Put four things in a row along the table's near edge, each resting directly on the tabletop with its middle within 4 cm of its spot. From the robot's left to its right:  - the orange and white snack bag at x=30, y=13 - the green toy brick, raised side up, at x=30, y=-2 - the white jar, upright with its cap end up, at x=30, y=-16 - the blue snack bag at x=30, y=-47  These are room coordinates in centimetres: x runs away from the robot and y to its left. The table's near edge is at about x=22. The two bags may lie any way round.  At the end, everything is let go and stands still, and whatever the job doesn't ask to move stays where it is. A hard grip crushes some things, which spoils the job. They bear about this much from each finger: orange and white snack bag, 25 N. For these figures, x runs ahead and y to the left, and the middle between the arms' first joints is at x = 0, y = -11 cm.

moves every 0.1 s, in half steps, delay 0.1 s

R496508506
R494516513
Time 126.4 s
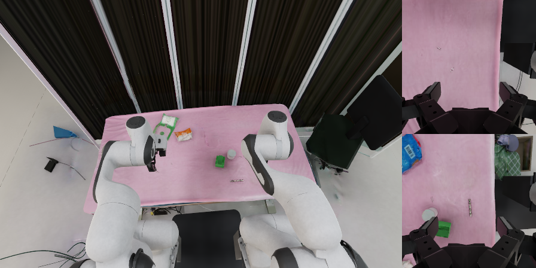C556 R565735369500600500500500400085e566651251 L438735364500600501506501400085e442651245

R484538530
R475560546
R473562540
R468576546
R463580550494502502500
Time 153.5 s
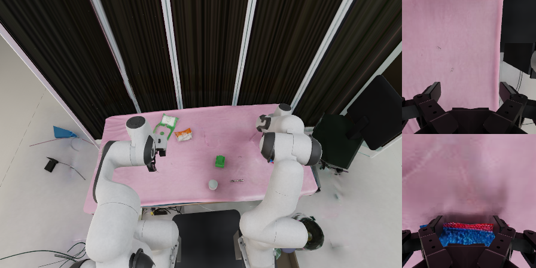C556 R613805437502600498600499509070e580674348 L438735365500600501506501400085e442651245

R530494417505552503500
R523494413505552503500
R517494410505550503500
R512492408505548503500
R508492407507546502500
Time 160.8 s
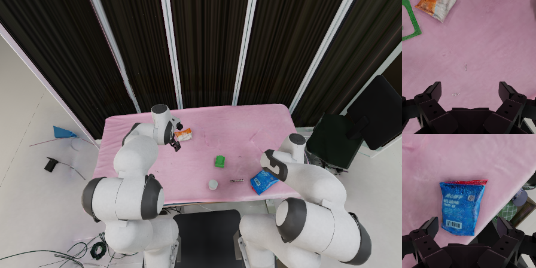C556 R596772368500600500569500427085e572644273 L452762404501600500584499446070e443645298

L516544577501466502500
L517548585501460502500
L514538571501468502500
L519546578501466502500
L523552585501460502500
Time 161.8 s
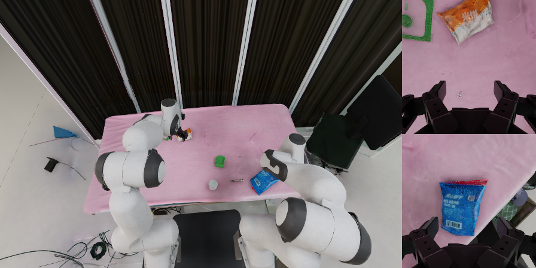C556 R596772368500600500569500427085e572644273 L458775424501600499599498488070e441654322

L519552586501460504500
L513542574503468503500
L516548577501466504500
L514552577501466504500
L512546572502468506500
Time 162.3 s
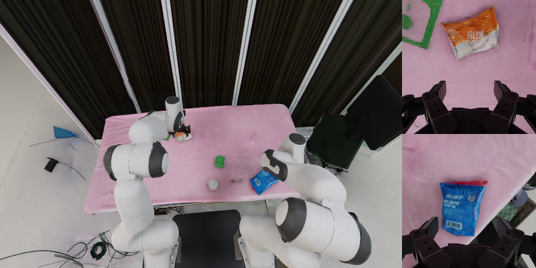C556 R596772368500600500569500427085e572644273 L462782434502600499599498511070e442661332

L511548568502472506500
L511546560502476506500
L508542552501480504500
L505536547501484504500
L503530541501486504500
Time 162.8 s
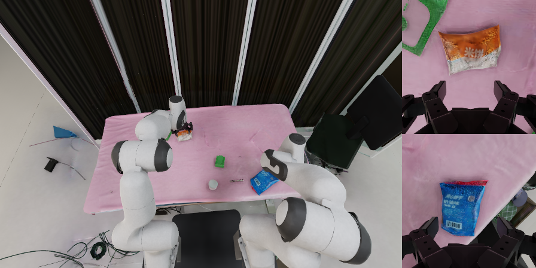C556 R596772368500600500569500427085e572644273 L464788441502600499597499524070e443667339

L501526535501488504500
L502524531501490504500
L502524527501494504500
L501526523501494504500
L501526523501496504500
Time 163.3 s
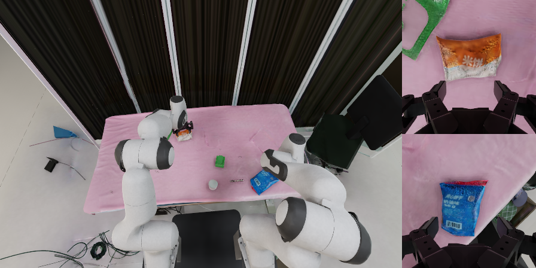C556 R596772368500600500569500427085e572644273 L464792443502600498596499528070e444671342

L500520521501496504500
L500514519
L500510519
L501508516
L501508516
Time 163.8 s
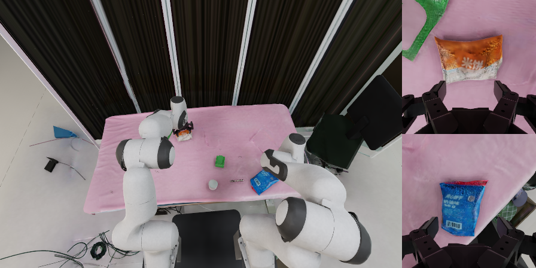C556 R596772368500600500569500427085e572644273 L464793444501600498595499530070e444672344

L500508515
L499508511
L498506507
L497502503
hold
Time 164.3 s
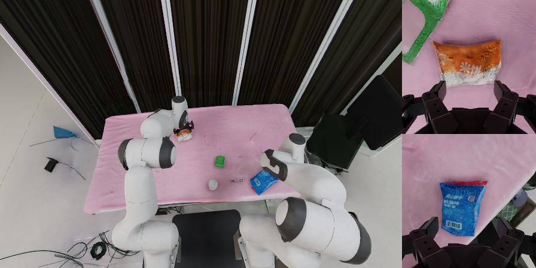C556 R596772368500600500569500427085e572644273 L464795446500600499595500530070e445674345

L497496499
L499496498
L499496498
L501498496
L501498496
L501498496
L501498496
L501498496
L497502505
L494506513
L486508536
L478508562
L471512585
L466516597
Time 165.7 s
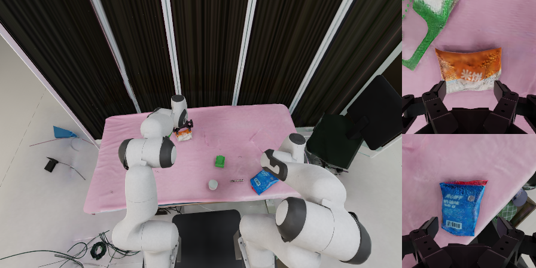C556 R596772368500600500568500427085e572644273 L462794451500600501595500532070e445677347

L474520577
L475522579
L477520579
L478524574
L480530569
